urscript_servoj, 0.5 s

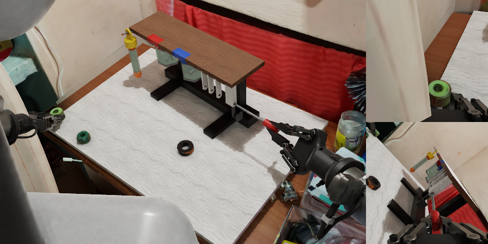R joints 44 -22 -106 123 8 21 1, 438 -245 159, 79 59 -16, 46 -40 79, 15. L joints 148 17 -91 -106 -93 9 -21, 585 311 44, 79 -17 -59, -21 -98 0, 35. Camera -123 -199 736, 69 16 -70, 12 -99 -12
servoj([0.7731, -0.3819, -1.8573, 2.1535, 0.1393, 0.3604, 0.0204]) # right
rq_move(212) # right
servoj([2.5815, 0.2883, -1.5803, -1.8436, -1.6316, 0.1642, -0.3630]) # left
rq_move(154) # left

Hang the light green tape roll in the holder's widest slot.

rq_move(255) # right
servoj([2.5451, 0.2659, -1.5972, -1.8674, -1.6436, 0.2151, -0.3656]) # left
rq_move(176) # left
